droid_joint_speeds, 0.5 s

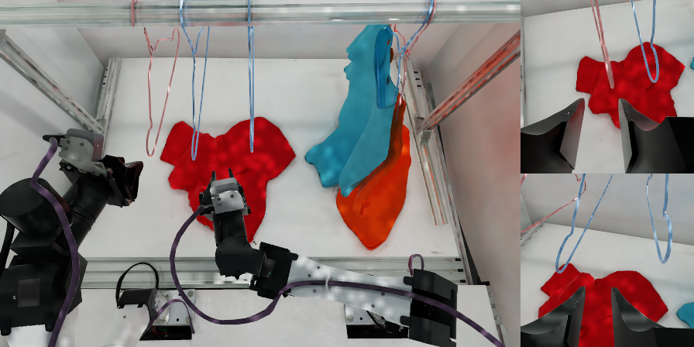R joints 75 101 76 27 65 -6, 267 104 319, 98 18 3, 18 -98 3, 28. L joints 3 51 73 -42 16 3, 272 277 374, 92 -22 -33, -22 -97 3, 36. Camera 58 37 900, 35 -2 -94, -1 -100 1

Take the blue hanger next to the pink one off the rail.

[0.04, 0.43, 0.53, -0.14, 0.16, 0.02, 0.70, 0.66, 0.08, -0.05, -0.16, 0.68, 0.48, 0.60]
